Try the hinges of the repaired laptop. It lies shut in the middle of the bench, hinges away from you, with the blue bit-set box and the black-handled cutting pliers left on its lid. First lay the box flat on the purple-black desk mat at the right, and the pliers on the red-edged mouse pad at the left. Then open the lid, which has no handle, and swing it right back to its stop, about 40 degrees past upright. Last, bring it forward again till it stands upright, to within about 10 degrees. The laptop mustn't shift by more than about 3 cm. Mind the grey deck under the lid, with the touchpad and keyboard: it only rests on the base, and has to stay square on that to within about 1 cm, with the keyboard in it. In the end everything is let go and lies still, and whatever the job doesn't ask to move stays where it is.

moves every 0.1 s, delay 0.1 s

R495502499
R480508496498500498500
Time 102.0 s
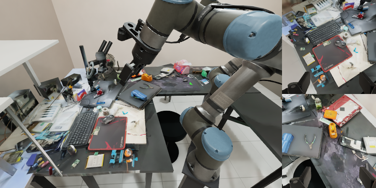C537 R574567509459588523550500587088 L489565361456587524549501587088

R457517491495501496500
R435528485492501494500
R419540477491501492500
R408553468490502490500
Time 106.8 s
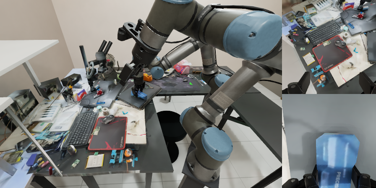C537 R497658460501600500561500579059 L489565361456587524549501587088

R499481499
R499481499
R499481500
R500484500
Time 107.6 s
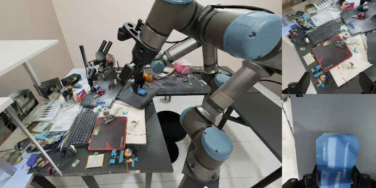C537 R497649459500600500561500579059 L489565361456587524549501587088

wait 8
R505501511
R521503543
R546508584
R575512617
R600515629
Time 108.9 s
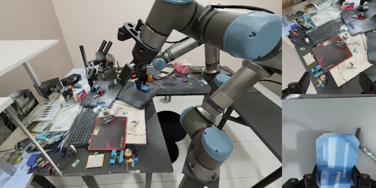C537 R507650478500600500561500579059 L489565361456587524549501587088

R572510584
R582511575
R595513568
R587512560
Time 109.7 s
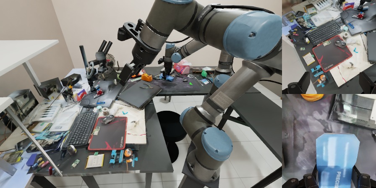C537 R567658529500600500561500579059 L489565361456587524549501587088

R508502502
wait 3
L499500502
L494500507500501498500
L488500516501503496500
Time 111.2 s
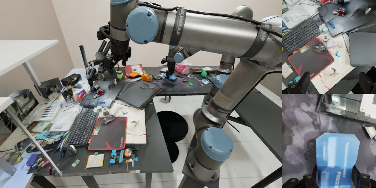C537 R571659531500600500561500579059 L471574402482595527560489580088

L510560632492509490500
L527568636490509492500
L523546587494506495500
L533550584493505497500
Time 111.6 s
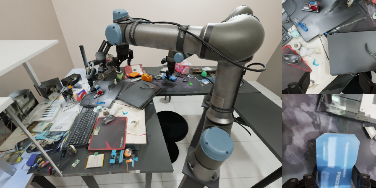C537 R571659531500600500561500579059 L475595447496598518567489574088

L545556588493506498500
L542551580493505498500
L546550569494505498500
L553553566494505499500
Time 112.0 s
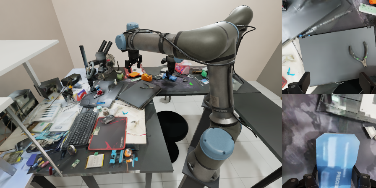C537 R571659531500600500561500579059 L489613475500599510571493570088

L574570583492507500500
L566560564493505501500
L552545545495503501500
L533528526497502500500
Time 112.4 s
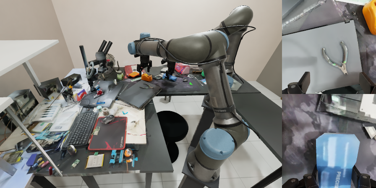C537 R571659531500600500561500579059 L511634500500600502575499566088

L515513511
L504504503
hold
hold
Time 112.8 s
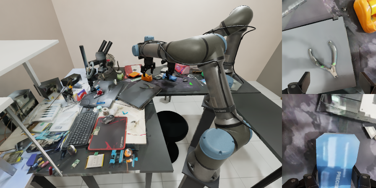C537 R571659531500600500561500579059 L517639504500600500576500565088

hold
L501506501500500500460
L501512501500501500460
L501517501500501500460
L501518501500501500472
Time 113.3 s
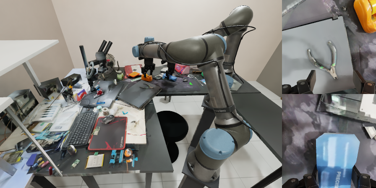C537 R571659531500600500561500579059 L517641504500600500576500564061

L501518501500501500488
L501517500500501500494
L501513500
R500503500 L501514500
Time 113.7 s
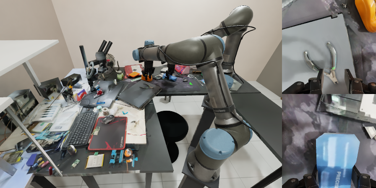C537 R571659531500600500561500579059 L518647505500600500577500564041

R500506500 L501515501
R500509500 L501518501
R500509500 L501517501
R500509500 L501517500500501500500
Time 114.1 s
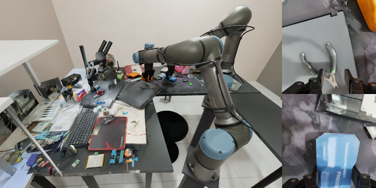C537 R571661531500600500561500579059 L518652505500600500577500564041

R500509500 L501517500
R500507500 L501514500
R500509500 L500514501
R500511500 L500515500
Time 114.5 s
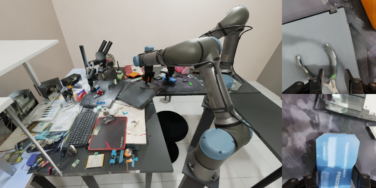C537 R571664531500600500561500579059 L518658505500600500578500563041

R500513500 L500515500
R500510500 L500512500
R500507500 L500510500
R500504500 L500507500
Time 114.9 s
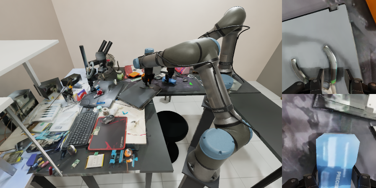C537 R571668531500600500561500579059 L518662505500600500578500563041

R500503500 L500505500
R500501500500500500525 L500502500500500500460
R500501500500500500525 L500502500500500500460
R500500500500500500525 L500500500500500500460
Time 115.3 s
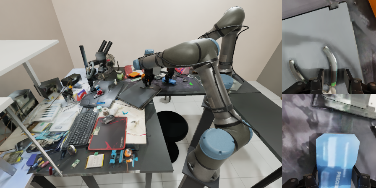C537 R572669531500600500561500579062 L518664505500600500578500563031

R500500500500500500517 L500500500500501500477
L500500500500501500489
L500500500500500500489
L500500500500500500489
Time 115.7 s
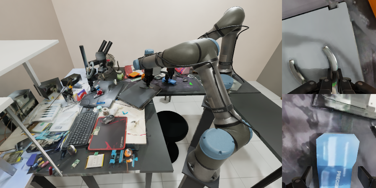C537 R572669531500600500561500579083 L518664505500600500578500562011

hold
hold
hold
hold
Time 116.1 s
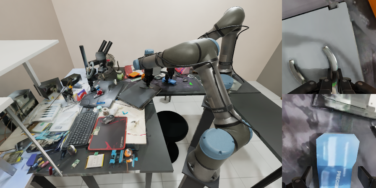C537 R572669531500600500561500579083 L518664505500600500578500562011

hold
R500494500 L500494500
R500488500 L500488500
R499488501 L500488500
R499488501 L499487501
R499487501 L500487501
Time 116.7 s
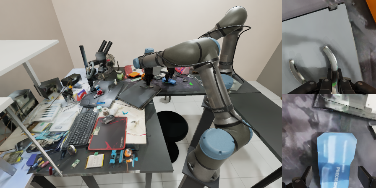C537 R572666531501600500561500579083 L518662505501600500578500562011

R499482500 L500483501
R499482501 L500483500
R499482501 L499483500
R499485501 L499486501
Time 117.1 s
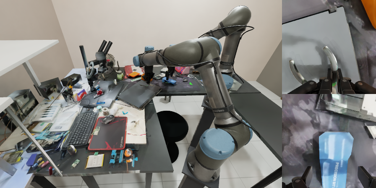C537 R572661531501600500561500579083 L518657505501600500578500562011

R500485501500500501460 L499485501
R500484500500500501460 L500485500
R500482501500500501460 L500482500
R499483500500500500460 L499484500
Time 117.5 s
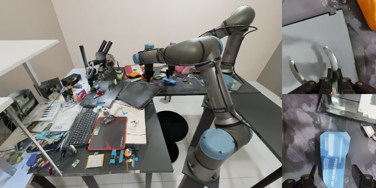C537 R572656531500600499561500579057 L518653505501600500578500562011

R499489501500500500460 L499489501
R499494500501500500460 L500494500
R499498501501500500476 L500497500
R499499500500500500492 L500497500
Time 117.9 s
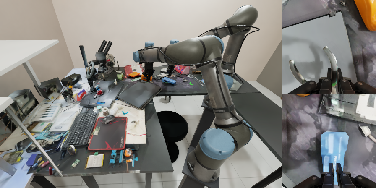C537 R572652531500600500561500579005 L518650505500600500578500562011

hold
hold
hold
hold
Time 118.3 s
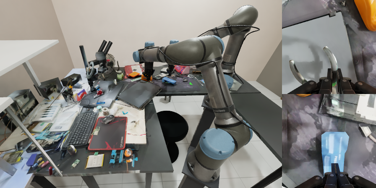C537 R571652531500600500561500579000 L518649505500600500578500562011

hold
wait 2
L491500494
L467501476500499500490
L434502447
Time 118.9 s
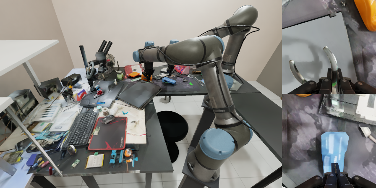C537 R571652531500600500561500579001 L516649504500600500578500562011

L406503416500497500490
L393504388
L429503420
L434505406500498501490
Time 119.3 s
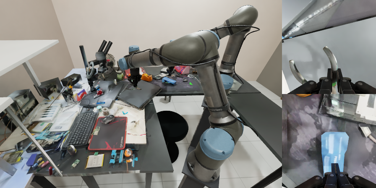C537 R571652531500600500561500579001 L486650474501600500577500564011

L437507386500497501490
L444506396
L458506396500498500490
L469509389500498500490
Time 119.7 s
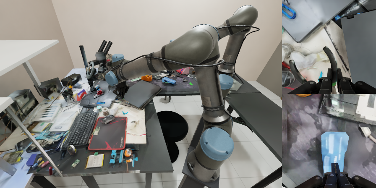C537 R571652531500600500561500579001 L466652439500600500575500566011

L473508399
L486507412500498500490
L494508419
L498510405500498500490
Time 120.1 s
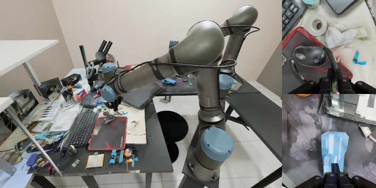C537 R571652531500600500561500579001 L458654405500600500573500568011

L501506442
L501503474
L500502493
hold
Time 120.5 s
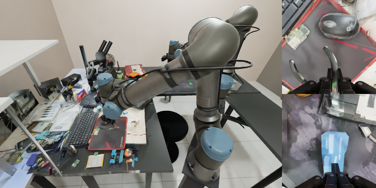C537 R571652531500600500561500579001 L458656385500600500572500569011

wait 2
L500507499
L500513500
L500518500
L501518500
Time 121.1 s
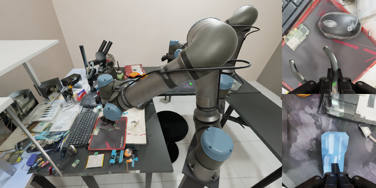C537 R571652531500600500561500579001 L458659385499600500572500569011

L501518500
L501518500
L500514500
L501514500
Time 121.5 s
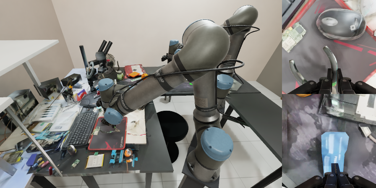C537 R571652531500600500561500579001 L458665385499600500572500569011

L501515500
L501514500
L500510500
L500508500
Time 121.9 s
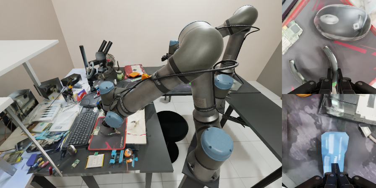C537 R571652531500600500561500579001 L458669385499600500572500569011

L501507500
L501505500
L501502500500500499519
L501502500500500499519
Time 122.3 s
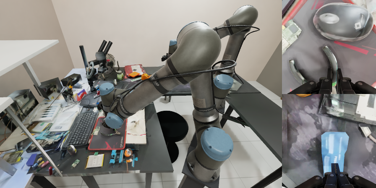C537 R571652531500600500561500579001 L458671385500600500572500569011

L501501500500500499519
L500502500500500500509
hold
hold
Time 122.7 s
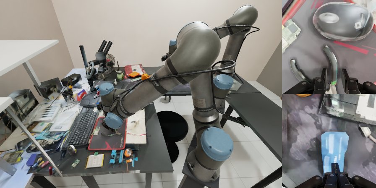C537 R571652531500600500561500579001 L458671385500600500572500569030

hold
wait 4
L500494500
L500488500
L500482500
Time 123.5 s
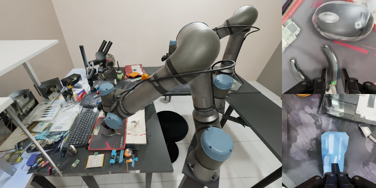C537 R571652531500600500561500579001 L458670384500600500572500569030

L499481500
L499481500
L498481500
L498481500
